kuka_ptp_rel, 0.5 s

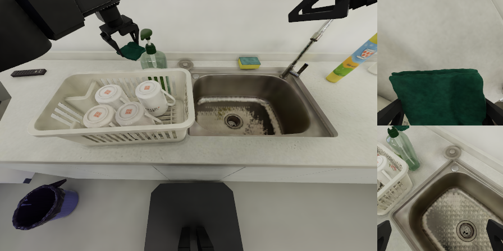R joints -82 67 62 -113 -101 -4 60, 545 -219 319, 49 59 -64, 70 -71 -11, 99. L joints 90 -21 -91 40 109 64 -73, 751 263 145, 9 -8 -99, 71 -70 11, 77. Torso joints 78. Base. Camera 220 24 413, 51 -1 -86, -2 -100 0

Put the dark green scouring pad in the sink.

R: PTP_REL {A1 2.66, A2 0.94, A3 -0.45, A4 0.00, A5 -0.58, A6 5.31, A7 -4.64}
L: PTP_REL {A1 6.05, A2 -2.57, A3 -2.12, A4 0.76, A5 -1.56, A6 -14.73, A7 -6.61}
L: GRIP(60.0)
